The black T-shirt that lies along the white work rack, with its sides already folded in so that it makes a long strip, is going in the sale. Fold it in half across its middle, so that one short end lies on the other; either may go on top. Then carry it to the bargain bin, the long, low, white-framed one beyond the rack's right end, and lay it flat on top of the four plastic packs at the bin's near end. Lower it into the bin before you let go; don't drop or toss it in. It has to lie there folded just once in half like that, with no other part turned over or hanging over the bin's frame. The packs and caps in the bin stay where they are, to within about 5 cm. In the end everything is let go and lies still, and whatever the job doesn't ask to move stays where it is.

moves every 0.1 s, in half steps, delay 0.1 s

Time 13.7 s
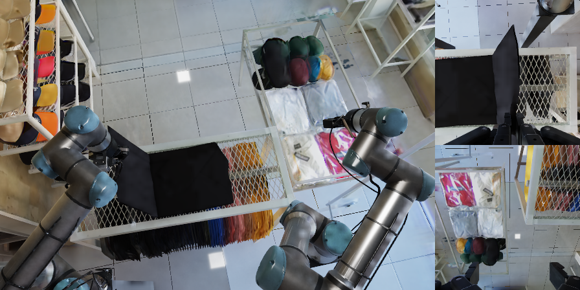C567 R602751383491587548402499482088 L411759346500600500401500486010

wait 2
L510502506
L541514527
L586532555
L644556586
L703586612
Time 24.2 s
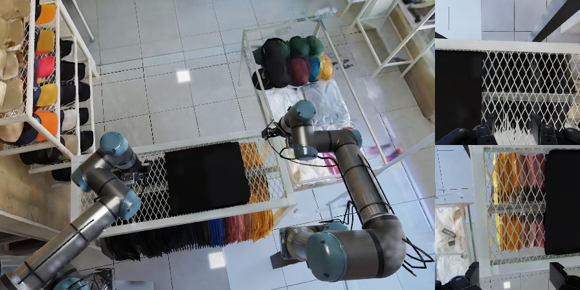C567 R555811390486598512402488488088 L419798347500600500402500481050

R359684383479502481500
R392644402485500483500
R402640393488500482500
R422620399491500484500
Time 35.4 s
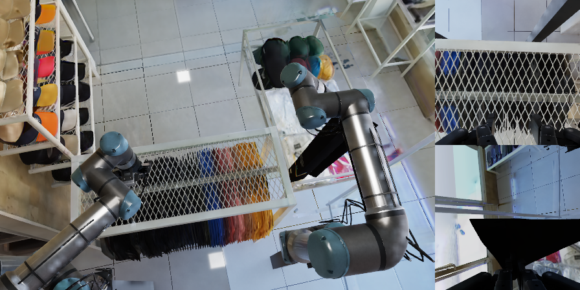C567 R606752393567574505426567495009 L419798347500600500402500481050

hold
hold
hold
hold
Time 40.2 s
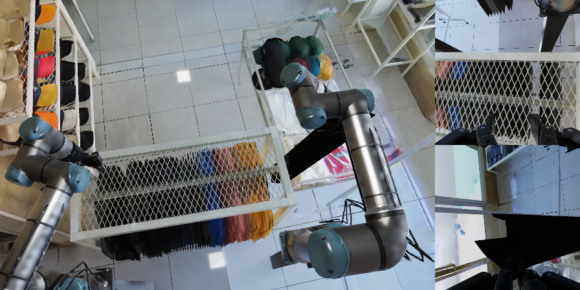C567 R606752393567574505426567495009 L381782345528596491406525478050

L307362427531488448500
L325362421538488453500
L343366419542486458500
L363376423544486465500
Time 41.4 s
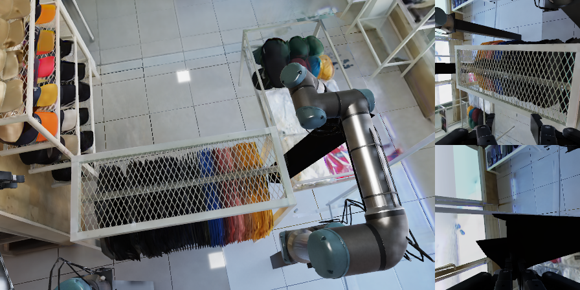C567 R606752393567574505426567495009 L339748326560576525425564485050

L498496499
hold
hold
hold
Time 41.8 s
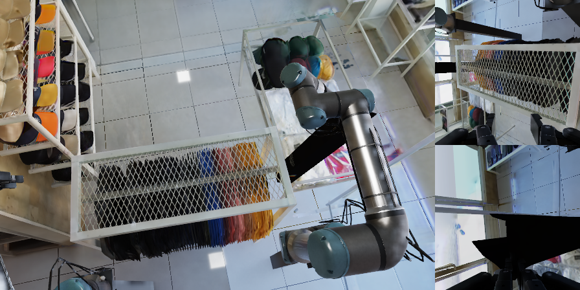C567 R606752393567574505426567495009 L339748325560576526425564485050

hold
hold
hold
hold
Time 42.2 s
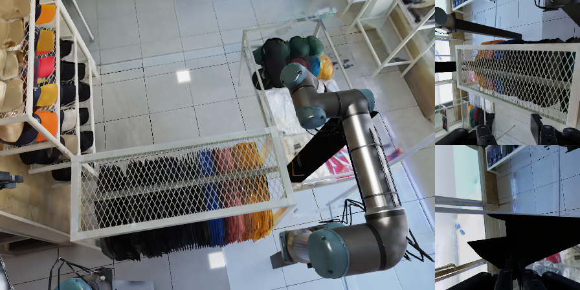C567 R606752393567574505426567495009 L339748325560576526425564485050

hold
hold
hold
hold
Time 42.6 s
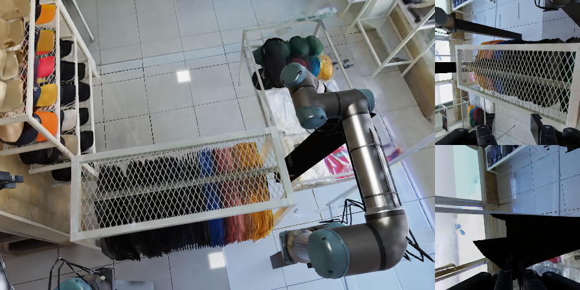C567 R606752393567574505426567495009 L339748325560576526425564485050

hold
hold
hold
hold
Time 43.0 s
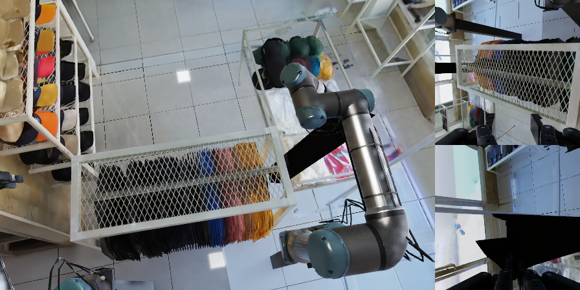C567 R606752393567574505426567495009 L339748325560576526425564485050

hold
hold
hold
hold
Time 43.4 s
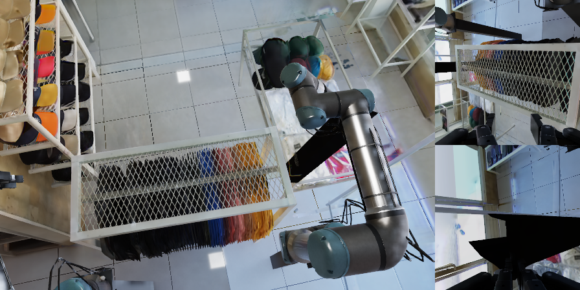C567 R606752393567574505426567495009 L339748325560576526425564485050

hold
hold
hold
hold
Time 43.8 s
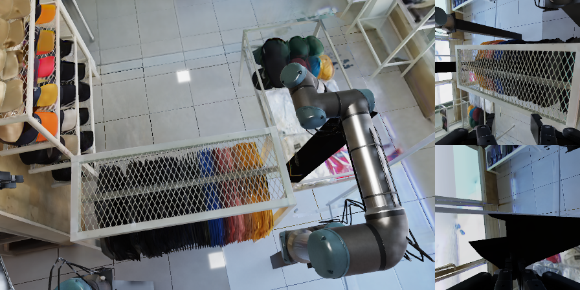C567 R606752393567574505426567495009 L339748325560576526425564485050

hold
hold
hold
hold
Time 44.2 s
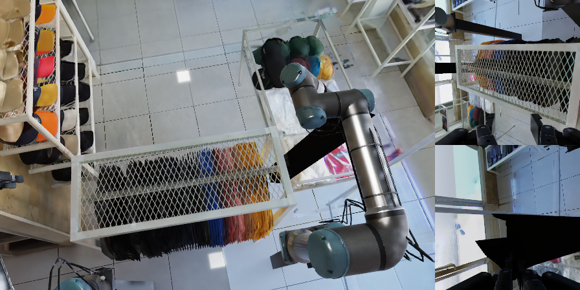C567 R606752393567574505426567495009 L339748325560576526425564485050

hold
hold
hold
hold
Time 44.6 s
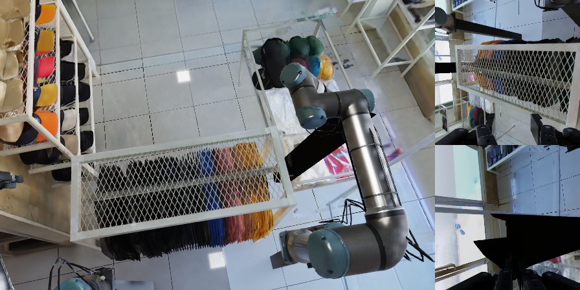C567 R606752393567574505426567495009 L339748325560576526425564485050

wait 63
R496502500496500505491
R484506507490500515491
R468510515481500531491
R448510523473500547491
R431508529465500562491
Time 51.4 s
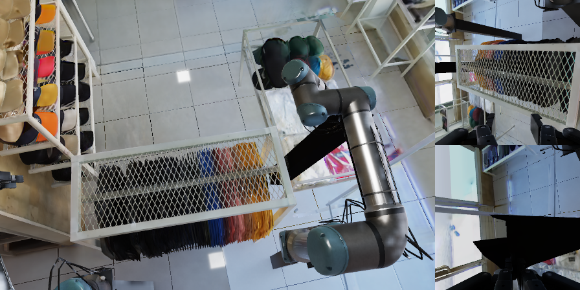C567 R603753394561579501421561491009 L339748325560576526425564485050

R416502534463502572491
R409494535465502574491
R414488533471502568491
R432486527479502554491
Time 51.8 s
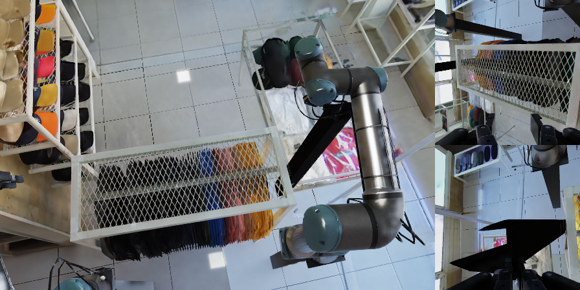C567 R595754397539591489408537485009 L339748325560576526425564485050

R452488520487502538491
R472492512493502523491
R484494507497500512491
R492498503
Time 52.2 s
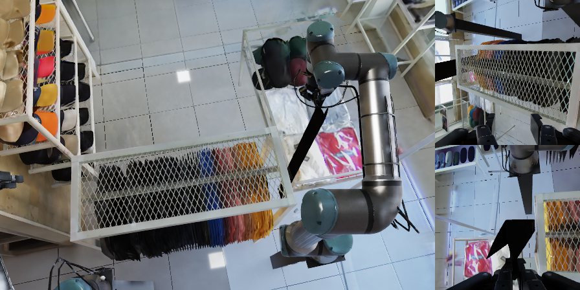C567 R588753400522596482403519484009 L339748325560576526425564485050

R497498503
hold
hold
hold
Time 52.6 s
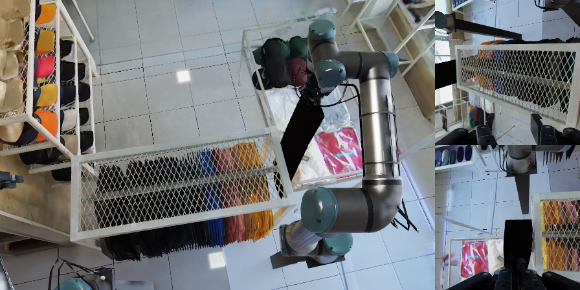C567 R587752400520596482403517484009 L339748325560576526425564485050

hold
hold
hold
hold
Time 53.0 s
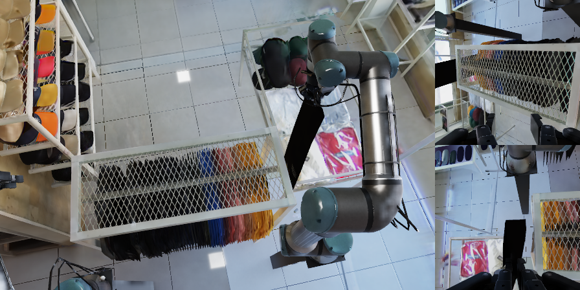C567 R588752400520596482403517484009 L339748325560576526425564485050

hold
hold
hold
hold
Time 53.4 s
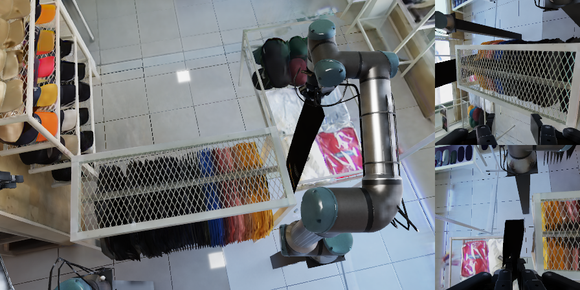C567 R588752400520596482403517484009 L339748325560576526425564485050

hold
hold
hold
hold
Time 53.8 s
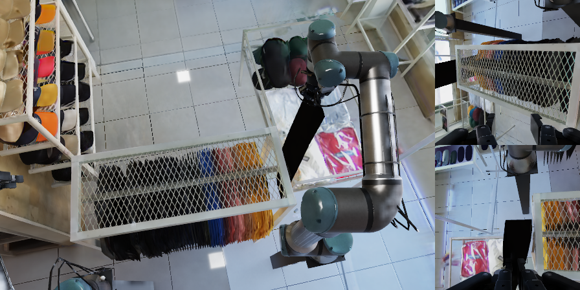C567 R588752400520596482403517484009 L339748325560576526425564485050

hold
hold
hold
hold
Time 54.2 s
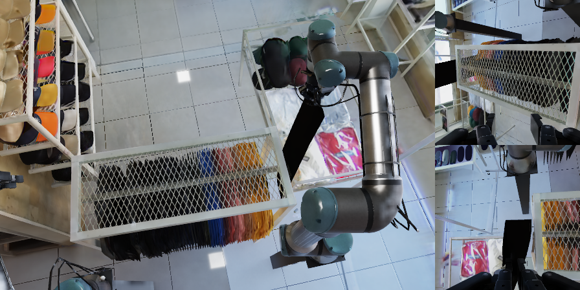C567 R588752400520596482403517484009 L339748325560576526425564485050

hold
hold
hold
hold
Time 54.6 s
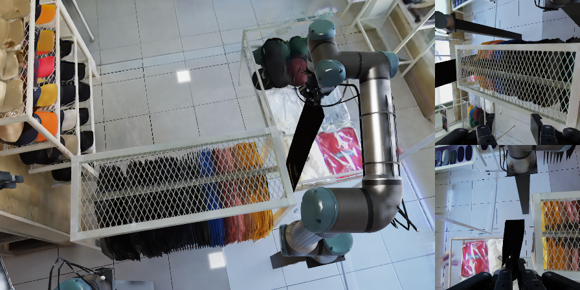C567 R588752400520596482403517484009 L339748325560576526425564485050

hold
hold
hold
hold
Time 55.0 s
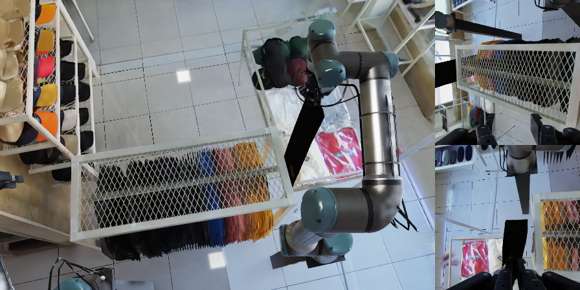C567 R588752400520596482403517484009 L339748325560576526425564485050

hold
hold
hold
hold
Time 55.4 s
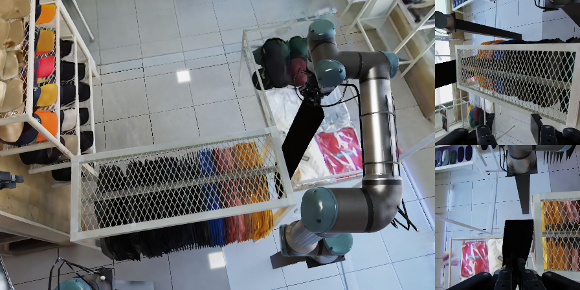C567 R588752400520596482403517484009 L339748325560576526425564485050

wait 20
R478510500
R416536500505500504491
R329574491511502511491
R234614467515502517491
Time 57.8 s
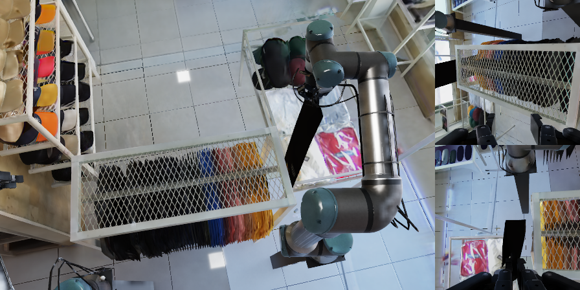C567 R584753400520597483403517484009 L339748325560576526425564485050

R266600467512502513491
R214620429512500518491
R286590438508500514491
R248608397508500518491
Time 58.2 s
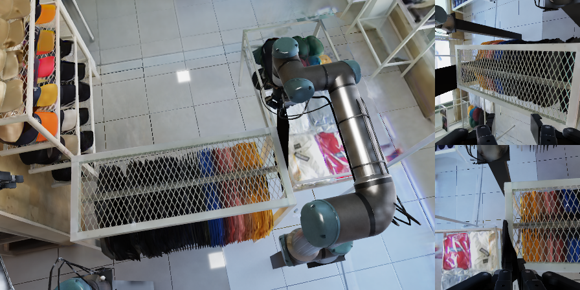C567 R555766397514598489402512485009 L339748325560576526425564485050

R311582413505500515491
R286596378503500519491
R291596360502500518491
R336576382499500514491
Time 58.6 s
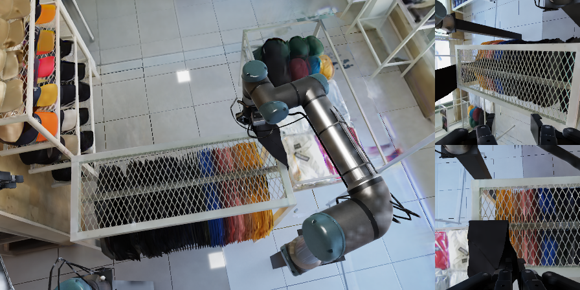C567 R529777386507599492401506485009 L339748325560576526425564485050

R368562397498500510491
R417540431497500507491
R450524457
R473514475
